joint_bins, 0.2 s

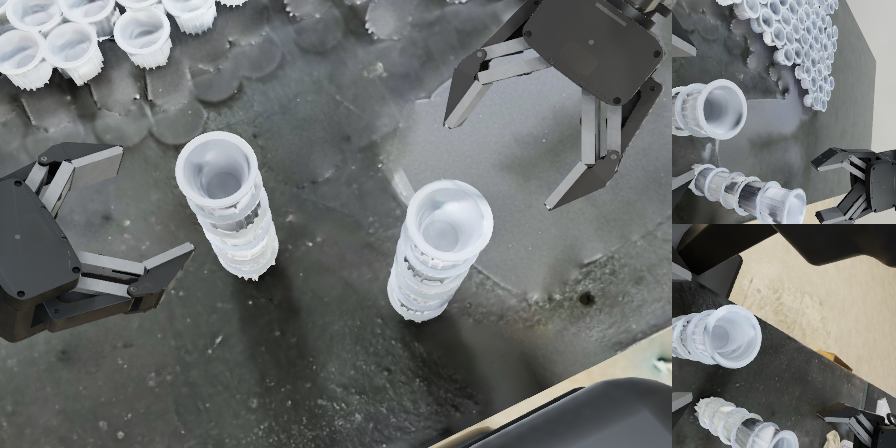R joints -29 -72 24 -128 -39 25 83, 300 -169 262, -29 71 -64, 92 38 0, 80. L joints -45 66 -42 -134 67 42 -26, 374 62 254, 18 -85 -50, -98 -21 0, 81. Camera 162 21 753, 28 -13 -95, -42 -91 0

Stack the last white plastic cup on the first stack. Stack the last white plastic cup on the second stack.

130 125 126 134 128 121 132 193 132 138 131 127 129 121 123 194
